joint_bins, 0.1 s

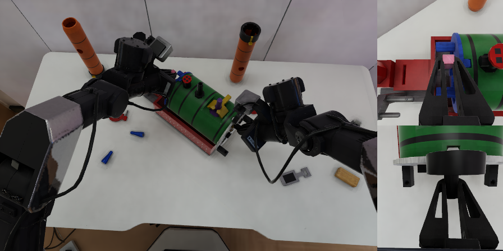R joints 22 122 -73 15 16 -24, 391 -123 136, 32 42 -85, 77 -63 -2, 15. L joints -22 137 -96 -3 -13 8, 534 72 170, 63 -50 -60, -61 -79 1, 12. Camera 146 11 729, 39 1 -92, 4 -100 0

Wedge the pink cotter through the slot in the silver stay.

128 128 128 128 128 128 0 128 128 129 127 128 128 0
